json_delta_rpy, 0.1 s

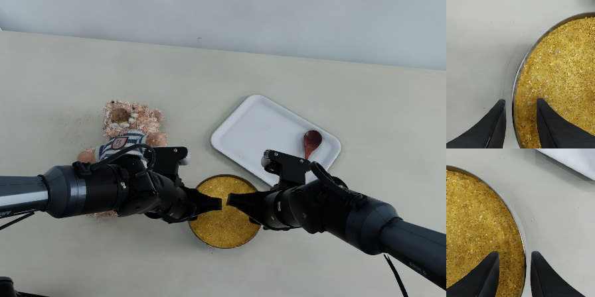R 239 -63 80, 25 25 -94, 0 -97 -26, 23. L 235 75 78, 34 -22 -92, 2 -97 24, 26. Camera 4 -25 677, 52 8 -85, 15 -99 0

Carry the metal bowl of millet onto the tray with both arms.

{"right": {"grip": 0.24}}
